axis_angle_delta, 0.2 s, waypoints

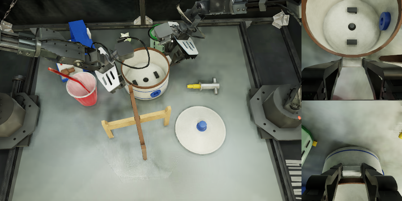R 192 -94 75, -19 43 -88, -92 -39 1, 34. L 114 80 75, 19 -43 -88, -91 -41 0, 34. Camera -317 -14 778, 44 -1 -90, -3 -100 0

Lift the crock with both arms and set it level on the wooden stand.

right position: 0.1 0.0 0.3; gripper: 2.0
left position: 0.0 0.0 0.3; rotation: 0.61 -0.71 0.35 0.1; gripper: 2.0
